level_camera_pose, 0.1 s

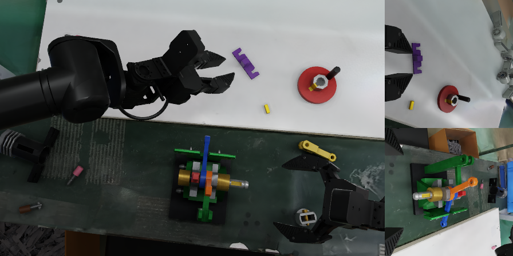R 166 779 11, -69 71 13, 19 0 98, 108. L 67 787 277, 64 67 37, 49 0 -87, 33. Camera 893, 0 98 19, 100 0 0
R541695253431571513519500598108 L517697319564567537549500413033

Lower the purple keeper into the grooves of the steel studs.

L518699322562569538552500414034
